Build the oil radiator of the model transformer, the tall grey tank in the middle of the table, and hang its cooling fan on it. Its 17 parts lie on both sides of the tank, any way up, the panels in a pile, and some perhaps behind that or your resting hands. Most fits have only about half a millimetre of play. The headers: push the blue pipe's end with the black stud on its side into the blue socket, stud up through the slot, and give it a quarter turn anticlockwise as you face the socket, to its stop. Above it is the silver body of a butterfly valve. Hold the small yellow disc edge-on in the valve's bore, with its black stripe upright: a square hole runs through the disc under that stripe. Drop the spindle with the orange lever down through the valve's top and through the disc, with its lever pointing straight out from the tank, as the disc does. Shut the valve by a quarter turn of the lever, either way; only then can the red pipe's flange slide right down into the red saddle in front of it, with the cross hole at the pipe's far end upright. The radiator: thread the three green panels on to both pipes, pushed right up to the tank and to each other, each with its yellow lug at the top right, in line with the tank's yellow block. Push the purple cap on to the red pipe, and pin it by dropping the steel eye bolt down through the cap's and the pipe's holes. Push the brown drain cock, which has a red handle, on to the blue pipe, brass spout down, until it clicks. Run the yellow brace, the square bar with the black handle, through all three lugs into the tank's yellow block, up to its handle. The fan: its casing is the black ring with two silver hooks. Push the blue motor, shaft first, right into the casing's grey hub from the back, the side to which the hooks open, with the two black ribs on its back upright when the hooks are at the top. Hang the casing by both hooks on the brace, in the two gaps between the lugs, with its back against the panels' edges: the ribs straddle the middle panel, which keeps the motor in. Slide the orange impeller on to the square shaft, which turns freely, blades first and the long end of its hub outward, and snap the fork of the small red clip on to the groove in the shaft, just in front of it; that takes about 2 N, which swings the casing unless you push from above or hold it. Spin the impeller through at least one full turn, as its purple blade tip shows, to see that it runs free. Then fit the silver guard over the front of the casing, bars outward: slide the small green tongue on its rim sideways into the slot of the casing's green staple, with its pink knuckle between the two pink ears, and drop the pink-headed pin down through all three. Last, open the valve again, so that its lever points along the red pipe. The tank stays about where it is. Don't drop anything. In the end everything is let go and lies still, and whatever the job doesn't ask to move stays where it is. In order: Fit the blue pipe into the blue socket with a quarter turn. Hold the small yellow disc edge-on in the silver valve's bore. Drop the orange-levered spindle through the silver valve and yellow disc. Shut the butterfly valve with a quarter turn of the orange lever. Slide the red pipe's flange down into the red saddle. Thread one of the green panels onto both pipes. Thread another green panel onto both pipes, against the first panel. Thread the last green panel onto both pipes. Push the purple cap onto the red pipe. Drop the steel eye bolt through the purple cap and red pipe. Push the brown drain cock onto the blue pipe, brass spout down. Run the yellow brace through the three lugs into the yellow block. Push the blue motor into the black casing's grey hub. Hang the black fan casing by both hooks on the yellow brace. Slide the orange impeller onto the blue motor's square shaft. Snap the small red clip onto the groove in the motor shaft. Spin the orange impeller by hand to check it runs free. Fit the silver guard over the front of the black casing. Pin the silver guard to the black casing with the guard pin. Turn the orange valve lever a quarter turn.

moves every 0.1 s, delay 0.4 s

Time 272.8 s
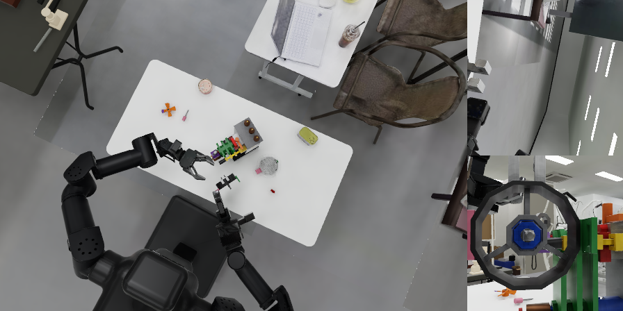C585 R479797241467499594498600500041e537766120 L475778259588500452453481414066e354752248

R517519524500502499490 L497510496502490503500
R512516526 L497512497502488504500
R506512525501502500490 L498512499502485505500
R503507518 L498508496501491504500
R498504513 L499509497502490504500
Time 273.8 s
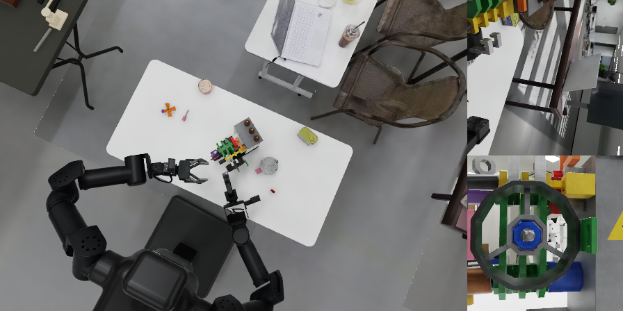C585 R488813261472499596499600501041e529776134 L472789261599516499502486401066e341749242

L501506501502491504500
L502506498503491503500
L502505499502494502500
L502505497501494503500
L501506501502491504500
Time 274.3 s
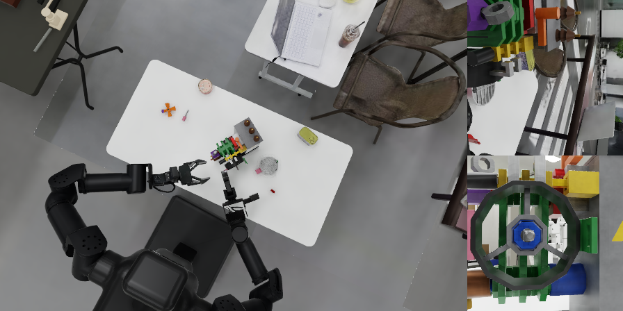C585 R487813262472499596499600501041e528776136 L472794263594525523525493404066e340750240

L503503497501495502500
L503501496
L502500498
hold
hold
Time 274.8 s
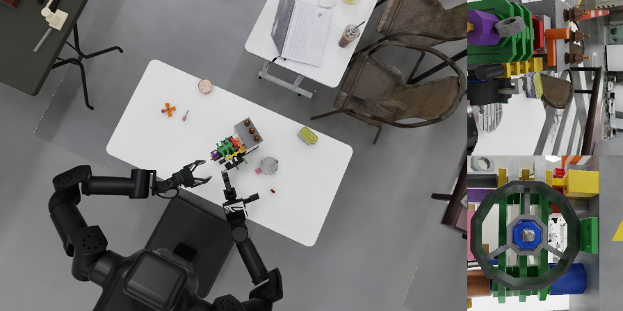C585 R487813262472499596499600501041e528776136 L472797264588528538540499408066e341753240

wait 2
R499500500
R498500501
R498500503
R497500504
R497500505
R497500505
R497499505
R497499504
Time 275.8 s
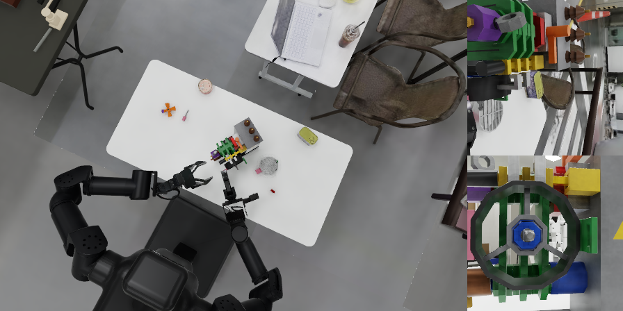C585 R486813263472499596499600501041e528777136 L472797263588529538540499408066e342754240

R497499504
R497500505
R497500505
R497499505
R498499503
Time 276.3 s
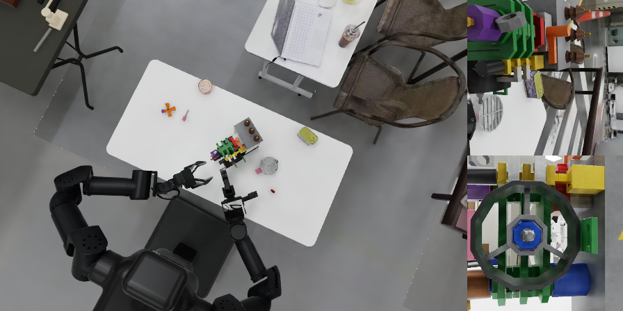C585 R485813265472499596499600501041e527777138 L472797263588529538540499408066e342754240

R498500502
hold
hold
hold
hold
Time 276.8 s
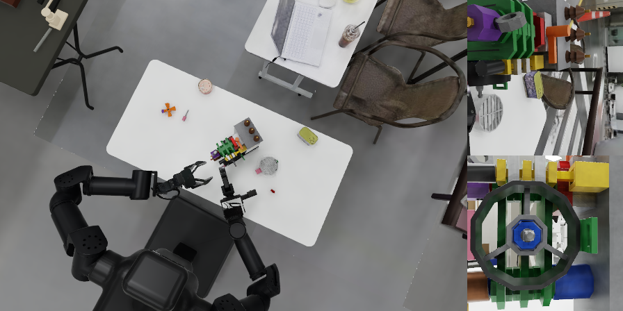C585 R484813267472499596499600501041e526778140 L472797263588529538540499408066e342754240

hold
R500501500
R500503500
R500504500
R500504500
R500504500
R499503500
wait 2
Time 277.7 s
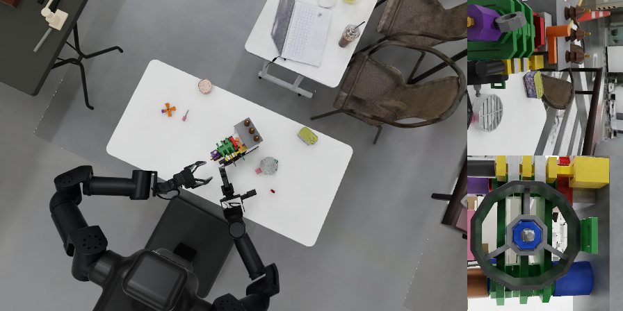C585 R484815267472499596500600501041e525778140 L472797263588529538540499408066e342754240

hold
hold
R500501499499500500526
R500501499499500500526
R500500500500500500519
R501501500500500500505
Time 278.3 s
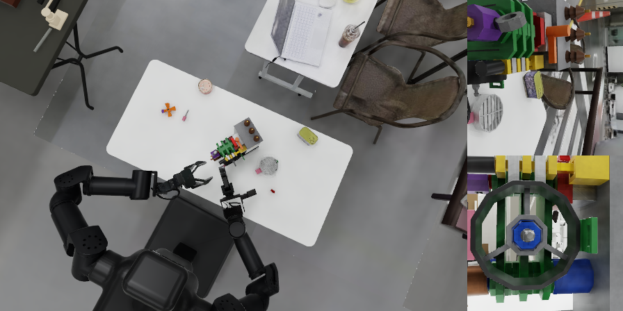C585 R484815267472499596500600501041e525779140 L472797263588529538540499408066e342754240

hold
hold
hold
R502500492 L493502509498496501507
R504500484 L486505518497491502507
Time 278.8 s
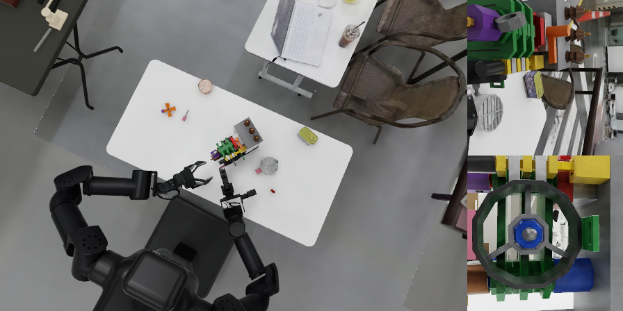C585 R484816267472499596500600501065e525778140 L472797263588529538540499408066e342753240

R505500477 L480508526497488502511
R505499474501500499500 L478509529496487502507
R503500478 L481508526496488502500
R492498483505498495500 L481507526496488502507
R481494486509497491500 L479509528496487503506
R480496489507497493500 L481508526497488503505
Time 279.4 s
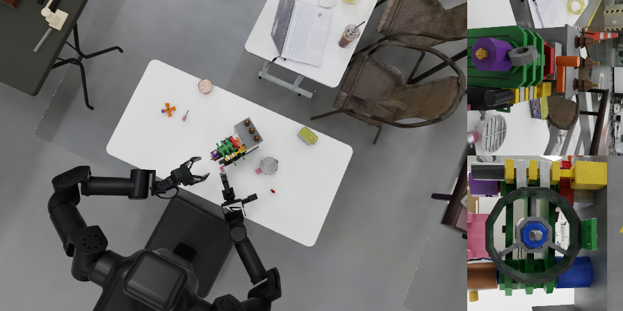C585 R485815261472499596500600501065e527777136 L467800270582533547551496414076e341753239

R479495490507497494500 L482508525496488502507
R479494491509497492500 L479511528496487502506
R481496492508497493500 L481509526497489502500
R483496494508497493500 L482510525496488502506
R482495495509497491500 L480511528496487502506
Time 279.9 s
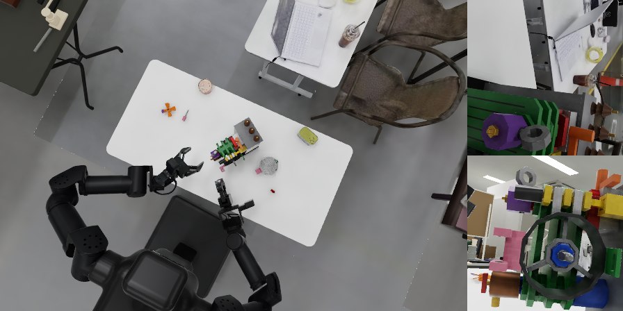C585 R479813253468492594511599512065e527777131 L457804283568540561569492428085e339752239

R483496496508497492500 L482510525497489502500
R484495498508497493500 L482511526496488502500
R483494499509496492500 L481512527496487502500
R485494499508497493500 L482510526497488502500
R486495500508497492500e491505503 L482510526497488502500
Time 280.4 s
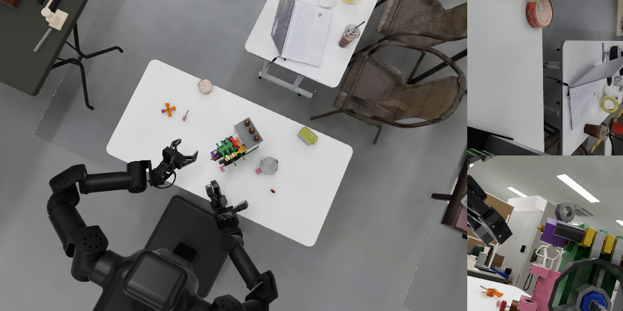C585 R471810250461483591523593527065e524779132 L448809294554547570582491443093e340752239

R484494501509497491500e491505505 L481511528496487502500
R488495502508498493500 L482510526497488502500
R488495503508497493500 L482510527497488502500
R487494504509496492500 L481513528496487502500
R488493505508497492500 L482512527497488502500
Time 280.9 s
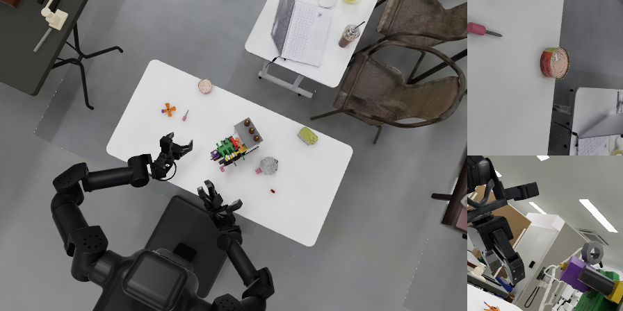C585 R461807249452475584535583544065e520781135 L438817307534555576593491465095e343755240

R489494506508497492500 L482512526497488502500
R489494508509497492500 L481514527496487502500
R490494508509497492500 L482513526496488502500
R491495507507498494500 L482513526497488502500
R493496506506498495500 L482513526497488502500
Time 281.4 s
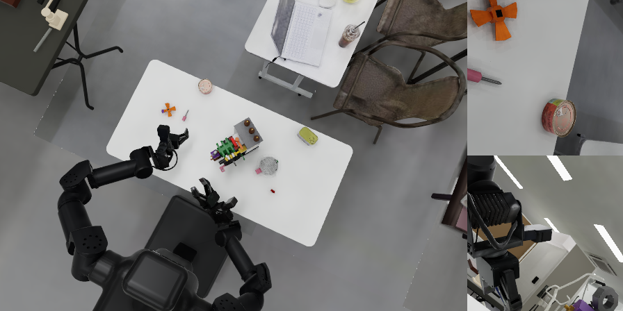C585 R455804250443471577543570558065e518782140 L428824319515562577599493486095e349758241

R494496505505498496500 L484512523497489501500
R497497504503499497500 L489507517498492501500
R498499501 L491506513498494501500
R500500500 L492506512498495501500
L492505512499495501500
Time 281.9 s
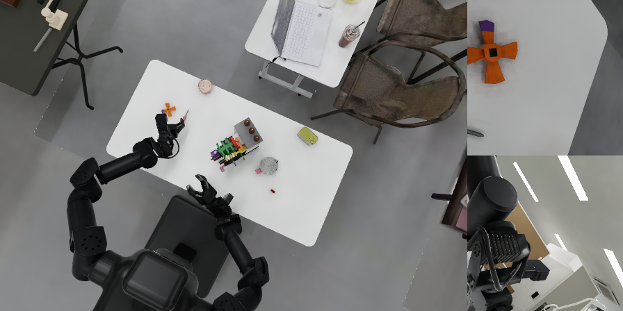C585 R450802253436468570547556568065e516783146 L419832331496568574600497508095e357761243

L494503510499496500500
L495502508499496500500
L496501507
L497501506500498500500
L496502506500497500500
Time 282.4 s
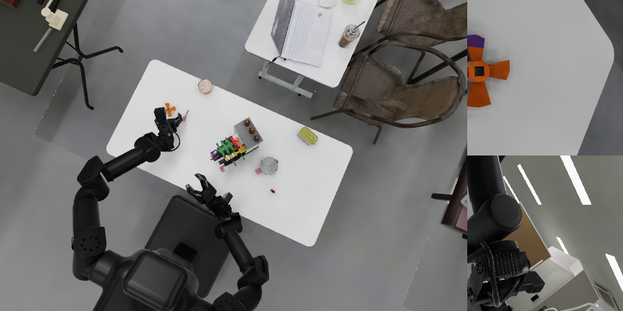C585 R449801253435468569548554569065e516783147 L415837336488570570598500517095e363762245

L496502507499497500500
L497501506
L497499505
L499499503
L499499502
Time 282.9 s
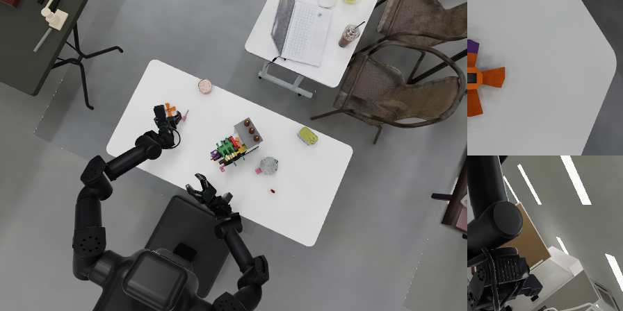C585 R449801253435468569548554569065e516783147 L413838339484571569598501522095e365763246

L500498502
L499498502
L499498502
hold
hold
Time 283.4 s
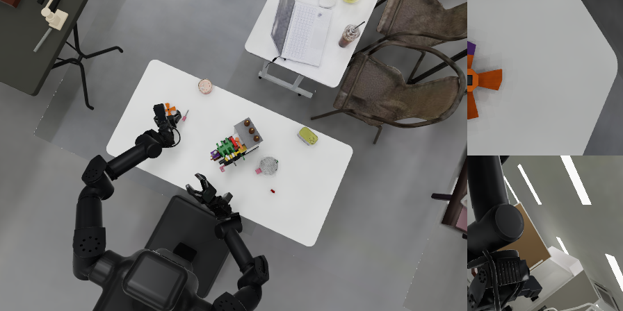C585 R449801253435468569548554569065e516783147 L412839340484571568597501522095e367763246

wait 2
L498504504
L498507508501499500500
L499510511
L500511511
L499507507
L500506505
L501506505
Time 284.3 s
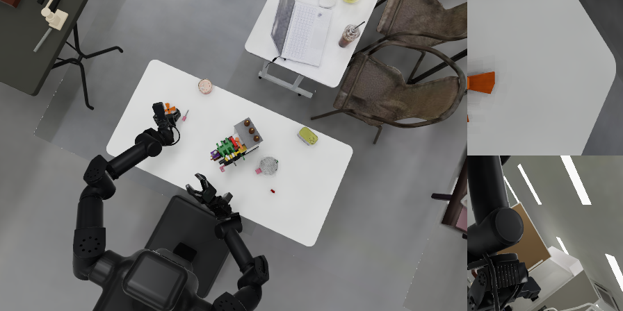C585 R449801253435468569548554569065e516783147 L411840343483571569597500524095e369763246

L501507505
L501506504
L501505504
L500505504
L501505503
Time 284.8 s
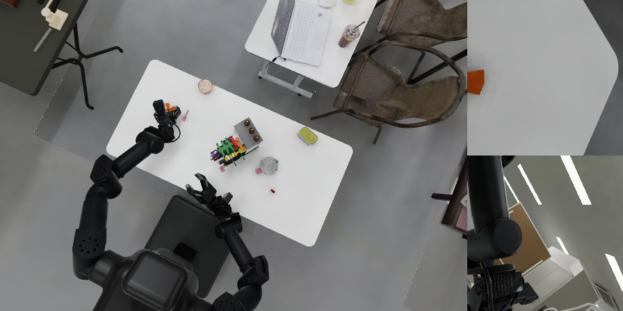C585 R449801253435468569548554569065e516783147 L410844347483571569597500524095e375763247

L501503501500501500471
L502501500500501500471
L501500500500500500479
L501500499500500500490
L501500499500500500490
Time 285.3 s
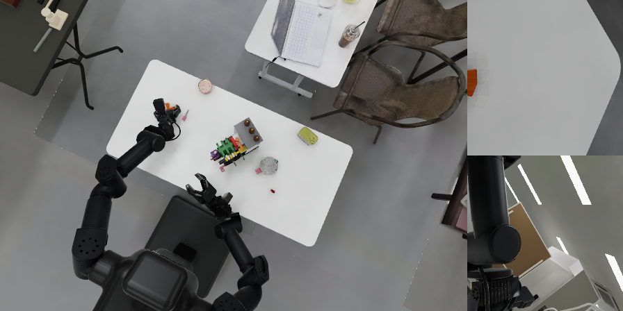C585 R449801253435468569548554569065e516783147 L410846349483571569597500524091e379763248

L501500499500500500490
hold
hold
hold
hold
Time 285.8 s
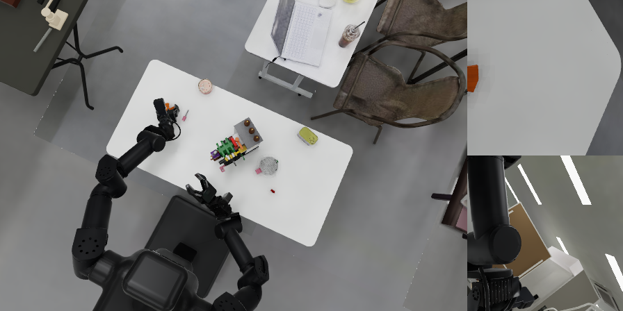C585 R449801253435468569548554569065e516783147 L410846349484571569597500523077e379763248

hold
R508493499504500500494 L500491500
R516486498508499500494 L500482500
R528479498513499499485 L507470493500502497490
R534475498515499499488 L514463484500504495490
R531478499513500499483 L517467479500506494490
R525482499511500499488 L518475477499506493490
R522483498510500499493 L517479476499505494490
R516489499507500500500 L511485485500503496490
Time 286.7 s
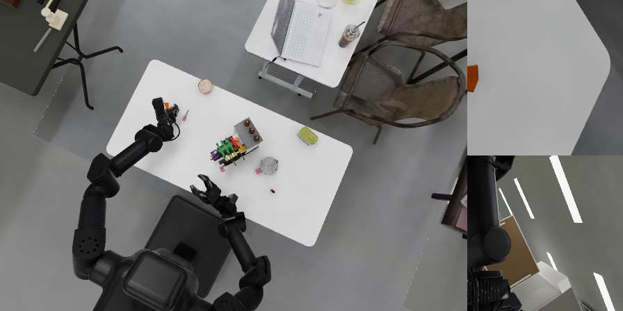C585 R457794252434459563546543577053e518782148 L412837346486571569597498523077e371761248

R516488499507500500500 L512485485500503495490
R519485498508499500500 L515481480499504494490
R523482499510499499500 L518477477499505493490
R516488500507500499500 L511484485500503496490
R516488500507500500500 L511485485500503496490
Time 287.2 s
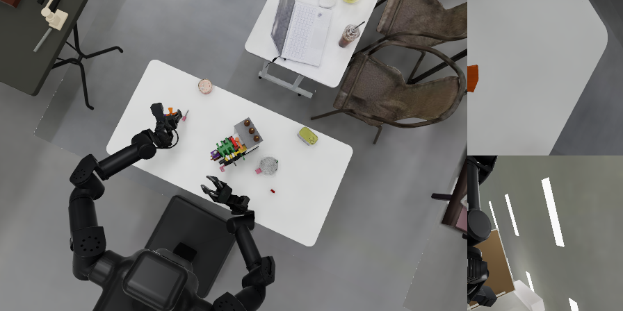C585 R468786251433449554546528584039e521780149 L420826336498572569598488515077e358759246

R519485497509499500500 L516482480499504494490
R523482499510500499500 L519478477499505493490
R515488500507500499500 L512485484500503496490
R512491500505500500500e498501502 L511485484500503496490
R512491499505500500500e497501501 L516482480500504494490
